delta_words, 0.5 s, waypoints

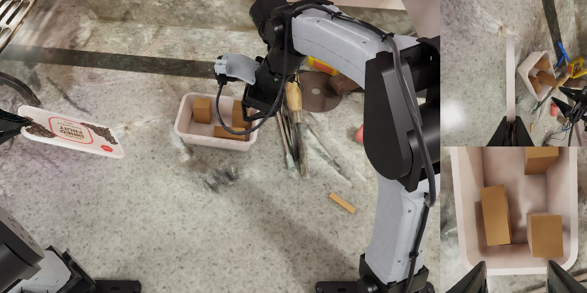R 41 627 473, -34 94 4, 21 3 98, 45. L -328 493 349, 45 75 49, 48 -67 57, 5. Camera 730, -3 85 52, 100 3 0

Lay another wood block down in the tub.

R right 12 up 3 away 20 tipaway 7 ccw 1 tipleft 29 open 1 L close 5
